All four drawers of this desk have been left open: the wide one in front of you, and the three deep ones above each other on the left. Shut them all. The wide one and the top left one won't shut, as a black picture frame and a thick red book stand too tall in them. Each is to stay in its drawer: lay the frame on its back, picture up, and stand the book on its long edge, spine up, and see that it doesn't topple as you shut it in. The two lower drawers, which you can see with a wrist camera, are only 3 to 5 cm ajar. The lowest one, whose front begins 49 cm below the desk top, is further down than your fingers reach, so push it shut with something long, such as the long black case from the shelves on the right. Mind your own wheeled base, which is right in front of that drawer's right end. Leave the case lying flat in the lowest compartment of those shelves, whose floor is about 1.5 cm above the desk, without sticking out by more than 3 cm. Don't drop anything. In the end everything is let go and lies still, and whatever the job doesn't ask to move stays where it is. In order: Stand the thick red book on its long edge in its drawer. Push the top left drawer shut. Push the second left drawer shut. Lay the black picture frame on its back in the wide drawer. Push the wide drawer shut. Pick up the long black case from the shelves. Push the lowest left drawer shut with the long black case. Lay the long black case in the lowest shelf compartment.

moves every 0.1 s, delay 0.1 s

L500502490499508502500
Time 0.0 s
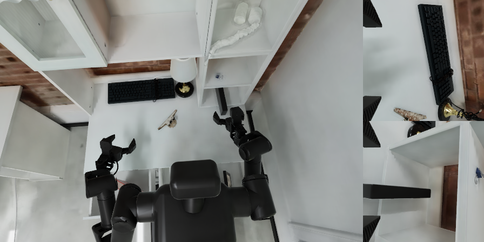C568 R559769372482557580598501521108e585764253 L419775334517559579598500478108e424756206

L499503479498516504500
L494507472497518505500
L494508472497518505500
L494508472497518505500
L494507473497518505500
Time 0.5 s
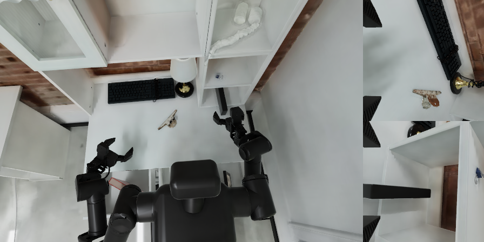C568 R559769372482557580598501521108e585764253 L420776324535562570587506451108e415746199

L494507473496518505500
L494507473497518505500
L494506473497518505500
L494507473497518505500
L494506474497518505500
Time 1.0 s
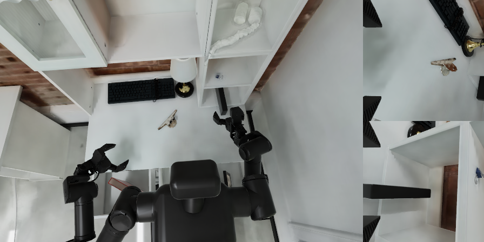C568 R559769372482557580598501521108e585764253 L419778311551569552565509424108e407737196

L495506474497518505500
L495505474498518505500
L495505474498518505500
L495506474497518505500
L496505474497519505500
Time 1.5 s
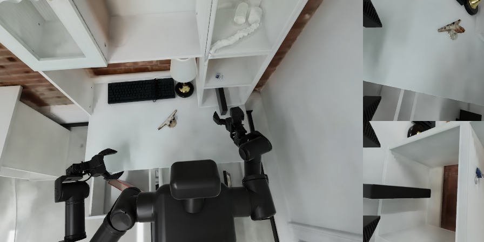C568 R559769372482557580598501521108e585764253 L417781297559575530535510407108e400730198

L496505474497519505500
L495505474498518505500
L496505474498518504500e483477506
L496505474497518504500e481473507
L495505472496519505500
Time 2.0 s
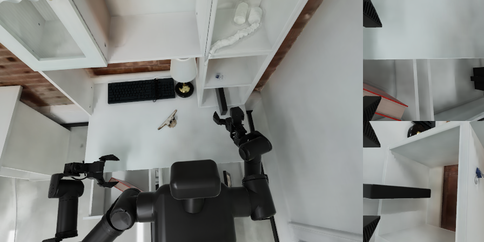C568 R559769372482557580598501521108e585764253 L416782285559581507501509400108e393724201

L496505472497519505500
L497503484499511503500
L498503486499509502500e489478506
L498504483498511503500e486474508
L497503482497512503500
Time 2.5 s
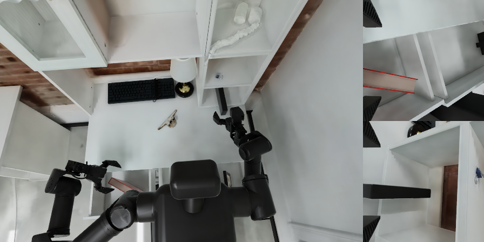C568 R559769372482557580598501521108e585764253 L415784275553584491475505403108e388716204

L498502489498507502500
L498502492499505502500
L499501491499506501500e494486505
L500501492499506501500e492483507
L498501492499505502500
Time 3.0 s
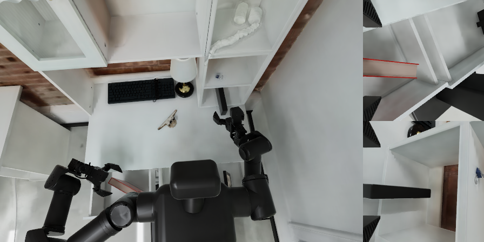C568 R559769372482557580598501521108e585764253 L414785269549586482462502407108e385710206

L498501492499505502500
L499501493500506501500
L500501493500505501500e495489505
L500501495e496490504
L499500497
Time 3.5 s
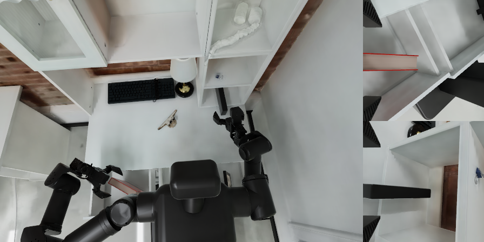C568 R559769372482557580598501521108e585764253 L413786266545587478455501411108e383706208

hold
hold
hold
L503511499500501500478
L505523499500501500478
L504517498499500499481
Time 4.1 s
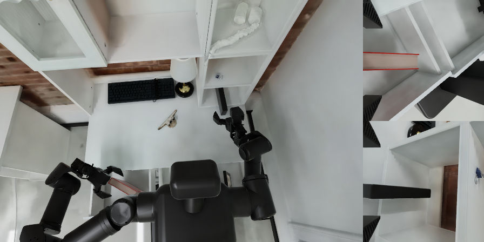C568 R559769372482557580598501521108e585764253 L414788266544587478454500411101e383705209

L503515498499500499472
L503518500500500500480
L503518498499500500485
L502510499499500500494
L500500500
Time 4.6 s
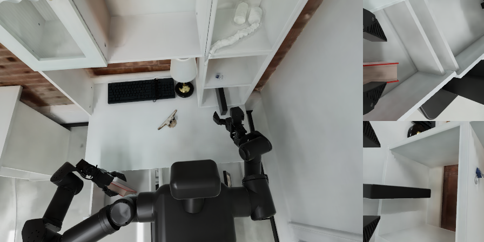C568 R559769372482557580598501521108e585764253 L415795265544586477453500412070e381706212

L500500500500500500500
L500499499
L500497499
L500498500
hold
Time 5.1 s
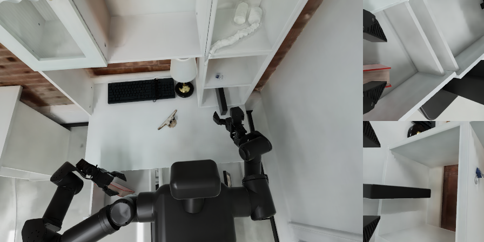C568 R559769372482557580598501521108e585764253 L415794266544586477453501412069e381706212

hold
L491494499500499501508
L482487498501498502508
L473492500502496504507
L470499501502496505500
L469503500502496505500
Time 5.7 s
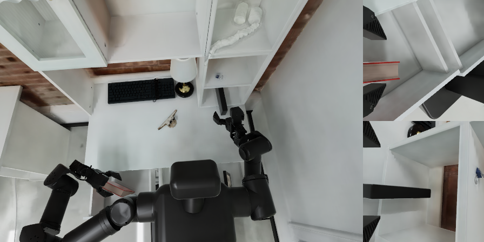C568 R559769372482557580598501521108e585764253 L408791265542588479456500410076e383706209

L469503500502496505500
L480501501501497503500
L489508502501499501493
L493514501501499501493
L495514499500499501494
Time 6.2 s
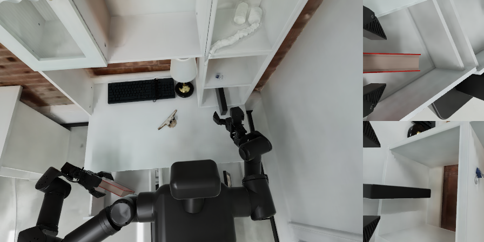C568 R559769372482557580598501521108e585764253 L398794265538591483460500409074e383706209

L498512500500500500487
L499511501500500500488
L500509500500500500491
L500508500
L500507500
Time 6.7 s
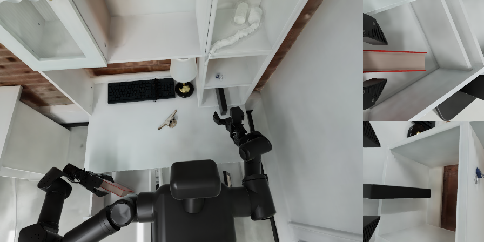C568 R559769372482557580598501521108e585764253 L397800265537591483460500408060e382707211

L500507500
L500507500
L500506501
L500503501500500500463
L500501500500500500463
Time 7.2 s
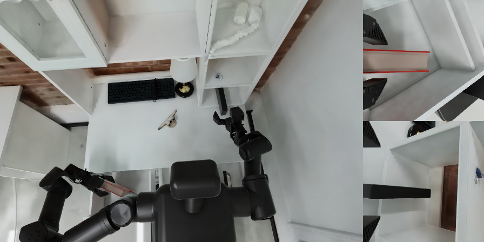C568 R559769372482557580598501521108e585764253 L397803265537591483460500408056e382708212

L500501500500500500471
L500501500500500500486
L500501500500500500486
L500501500500500500486
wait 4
L503495499500498500490
L507489499500496500490
L519491498500489500490
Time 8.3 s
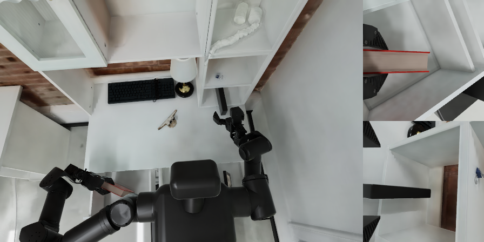C568 R559769372482557580598501521108e585764253 L397802265538591484462499408037e383708210

L529496498500483500490
L534498496501482499490
L530498498501485499490
L522498498500489500490
L519499498500491500490
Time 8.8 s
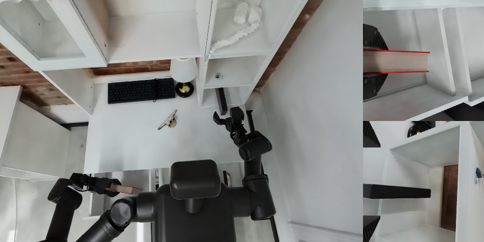C568 R559769372482557580598501521108e585764253 L410800264540591495488499401037e391708196

L517499498501492500490
L515499498500493499490
L512499499500494499490
L510500500500495500490
L508500499500496500490
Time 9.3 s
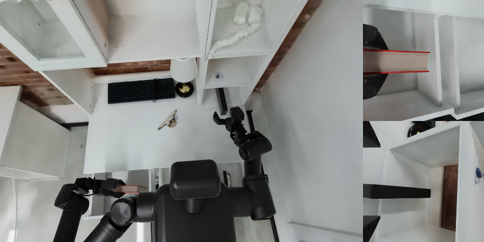C568 R559769372482557580598501521108e585764253 L416800263541591500501500400037e396708190

L506502499
L504504500
L503506500
L502504501
L501501501500500500524
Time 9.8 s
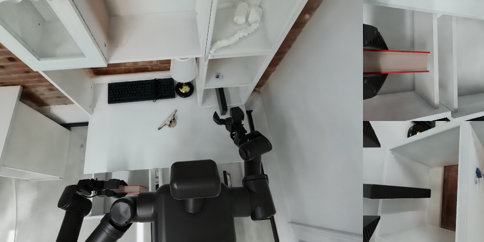C568 R559769372482557580598501521108e585764253 L418802262541591501503499400037e397708189

L500500501501500500524
L500500501501500500521
L500500501500500500509
hold
hold
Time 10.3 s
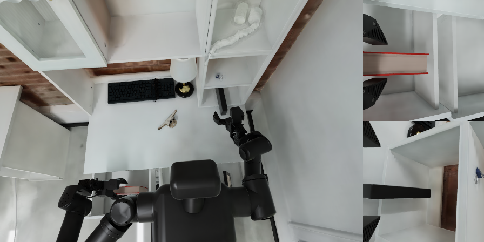C568 R559769372482557580598501521108e585764253 L419802263541591501503500400060e397709190

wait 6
L491505499500500491500
L481509498501500483500
L471516497500499483500
L472518497500499483500
L478521497500499485500
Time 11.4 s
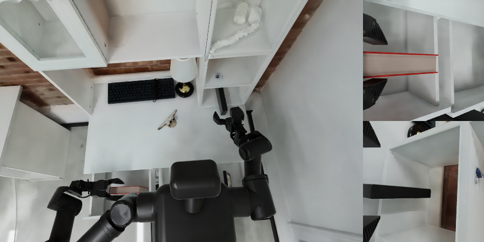C568 R559769372482557580598501521108e585764253 L413805263560580502503501400060e391713198

L482523496499499489500
L488520496499499492500
L492517498500500495500
L495514499500500496500
L496511501500500497500
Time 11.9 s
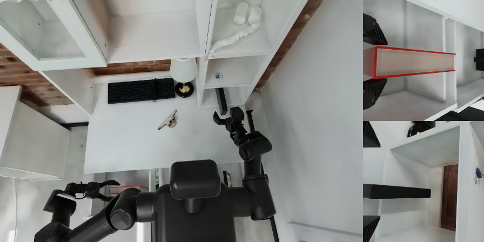C568 R559769372482557580598501521108e585764253 L406814261573568502504500400060e386723213

L497509501500500498500
L498507501501499498500
L499507500501499498500
L499507500500500498500
L498507501500500498500
